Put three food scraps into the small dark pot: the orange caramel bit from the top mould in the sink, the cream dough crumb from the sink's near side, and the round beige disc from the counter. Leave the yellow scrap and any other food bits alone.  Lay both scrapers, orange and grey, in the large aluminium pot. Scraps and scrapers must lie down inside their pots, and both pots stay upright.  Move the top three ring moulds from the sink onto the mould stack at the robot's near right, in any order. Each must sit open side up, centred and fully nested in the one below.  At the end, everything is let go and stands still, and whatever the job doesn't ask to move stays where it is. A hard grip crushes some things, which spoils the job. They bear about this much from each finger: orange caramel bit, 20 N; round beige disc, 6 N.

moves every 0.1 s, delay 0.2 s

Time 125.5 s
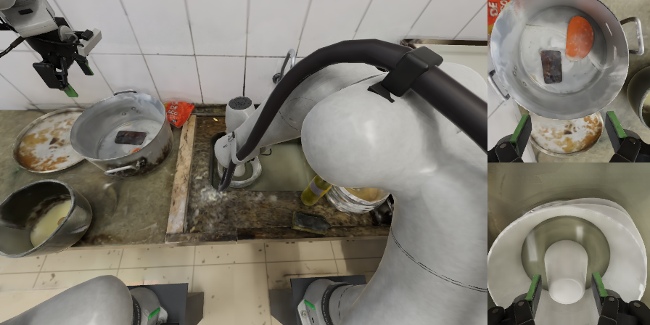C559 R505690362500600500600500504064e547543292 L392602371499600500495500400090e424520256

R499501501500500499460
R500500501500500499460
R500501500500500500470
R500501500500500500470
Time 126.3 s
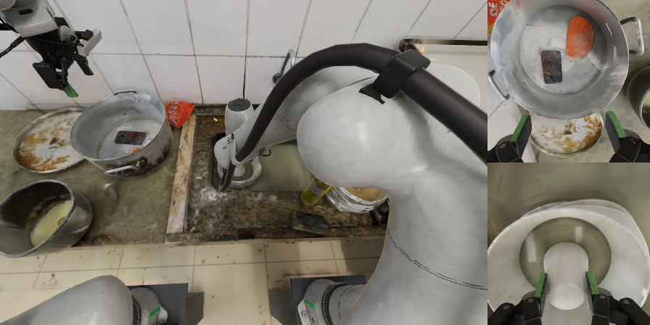C559 R504691363501600500600499504050e547543292 L392602371499600500495500400090e424520256

R501447497
R504443496
R506444495
R518447491
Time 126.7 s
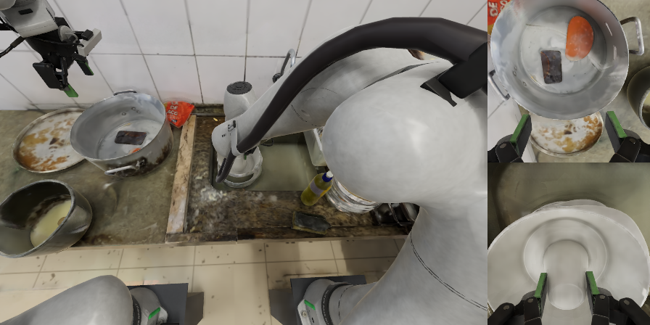C559 R505674363501600501600499504050e550535284 L392602371499600500495500400090e424520256

R527450488
R534454486
R533455486
R533456486
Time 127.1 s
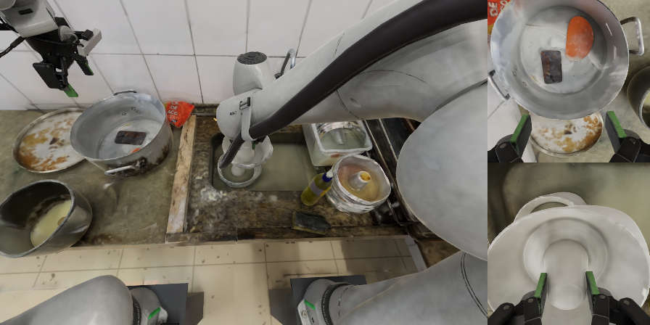C559 R513652360502600500600498504050e558525270 L392602371499600500495500400090e424520256

R535456486
R533458486
R530460487499500501490
R526466488
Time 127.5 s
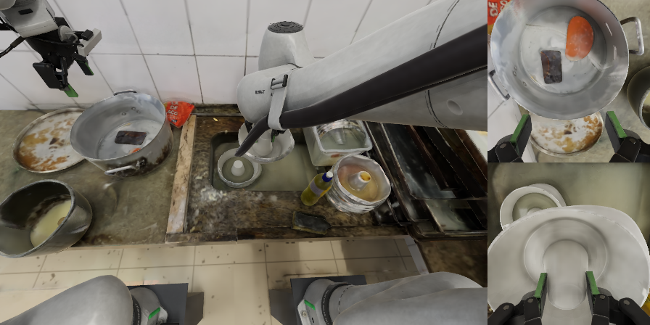C559 R527634355501600500600498504050e565518255 L392602371499600500495500400090e424520256

R524470490
R524476490
R525479489
R528482488
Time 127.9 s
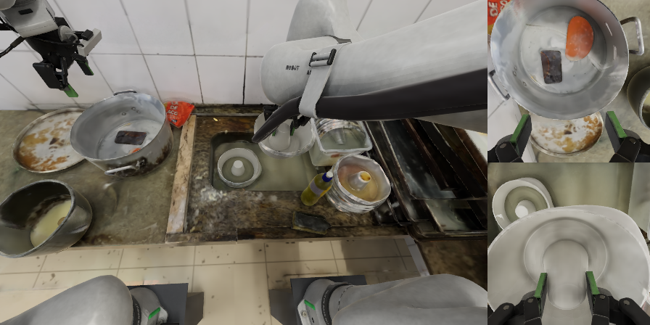C559 R539620351501600500600499504050e570516243 L392602371499600500495500400090e424520256

R529484488
R531488488
R532492488
R532496487
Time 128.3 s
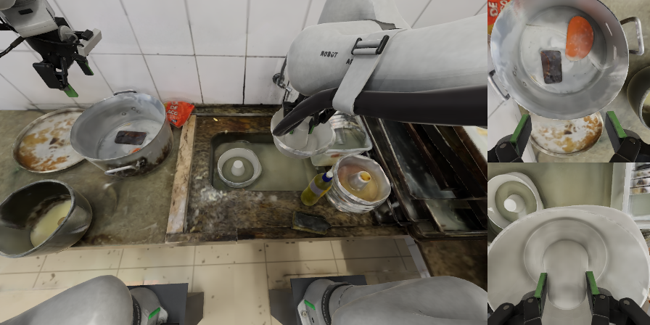C559 R550613347501600500600499503050e573516234 L392602371499600500495500400090e424520256

R532497487
R532498487
R532498488
R532499487
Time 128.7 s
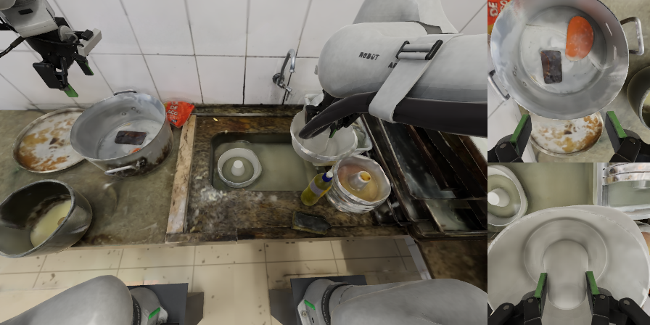C559 R564612342501600499600499503050e576516227 L392602371499600500495500400090e424520256

R532499487
R532499487
R532498488
R532499488
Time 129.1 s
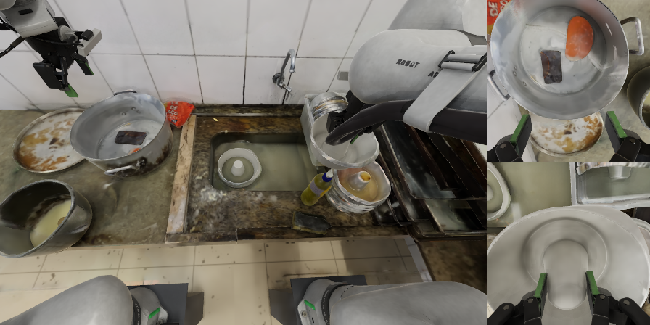C559 R578612337501600499600499503050e577517221 L392602371499600500495500400090e424520256

R532499487
R532501487
R531502487
R530508489
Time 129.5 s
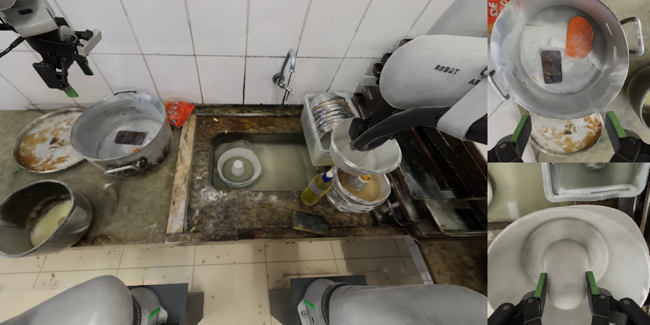C559 R591612333501600499600499503050e578518217 L392602371499600500495500400090e424520256

R528513490
R522522492
R518527494
R510532497
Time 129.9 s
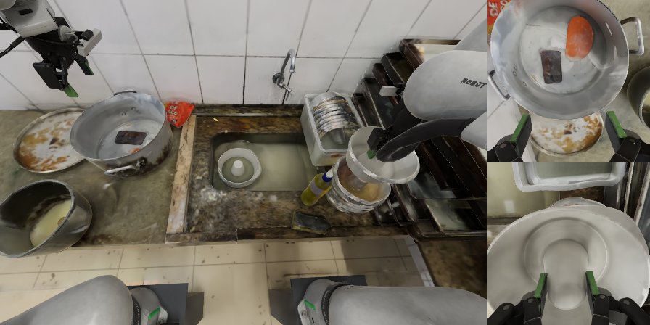C559 R603616328500600499600500503050e579518215 L392602371499600500495500400090e424520256

R506533498
R501532499
R501529500
R501518501
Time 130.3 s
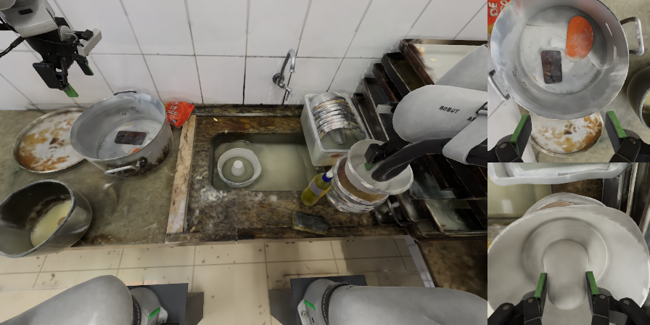C559 R607629326500600499600500504050e579517220 L392602371499600500495500400090e424520256

R500514501
R500513500
R499514499
R499511500
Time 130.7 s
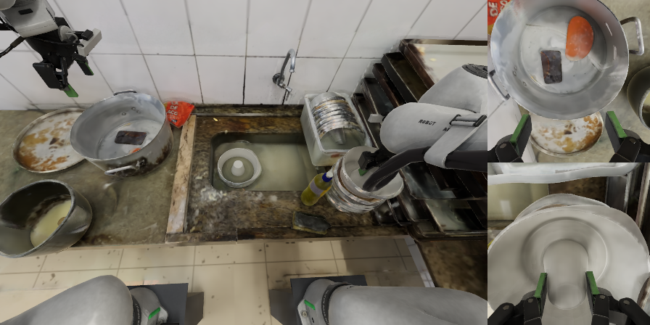C559 R608638327501600499600499504050e580517225 L392602371499600500495500400090e424520256

R499507501
R499507501
R499505501
R499504500
